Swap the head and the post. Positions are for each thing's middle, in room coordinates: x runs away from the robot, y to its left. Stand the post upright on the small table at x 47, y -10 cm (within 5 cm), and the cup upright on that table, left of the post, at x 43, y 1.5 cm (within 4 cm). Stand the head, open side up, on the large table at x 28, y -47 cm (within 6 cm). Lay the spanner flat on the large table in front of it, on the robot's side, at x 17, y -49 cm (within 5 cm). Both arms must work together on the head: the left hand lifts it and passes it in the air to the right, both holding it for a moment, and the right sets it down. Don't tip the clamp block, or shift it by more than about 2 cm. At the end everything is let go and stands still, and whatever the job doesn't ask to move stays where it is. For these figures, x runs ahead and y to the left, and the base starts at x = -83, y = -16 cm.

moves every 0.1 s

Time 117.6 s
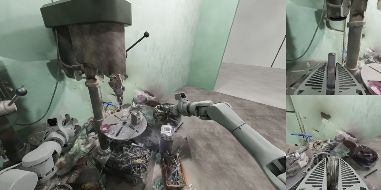C524 R543611433461542582590499543035e594588290 L394605378467523591594503534026e407596225 E500524

L486491507503497500490e504505508
L485489509503497500490
L487487510503498500490
L486489509502498500490
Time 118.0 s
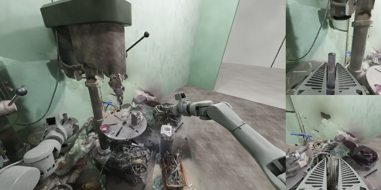C524 R543611433461542582590499543035e594588290 L389606381463523590593502537026e407598228 E500524

L485489508502497500490
L487489508502498501490
L487489509503498501490
L487489510503498500490
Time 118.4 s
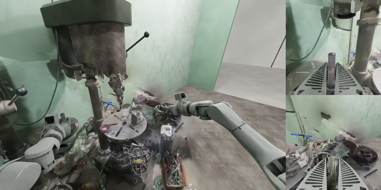C524 R543611433461542582590499543035e594588290 L385607383461524589592503540026e407598231 E500524

L488487512503498500490
L489487513503498500490
L489488513503498501490
L488488512503498501490
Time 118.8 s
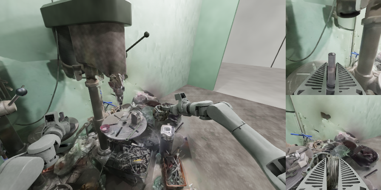C524 R543611433461542582590499543035e594588290 L380608387458524588590503543026e407598235 E500524

L490486510503498501490
L490485510503498500490
L488487511503498500490
L486488512503497501490
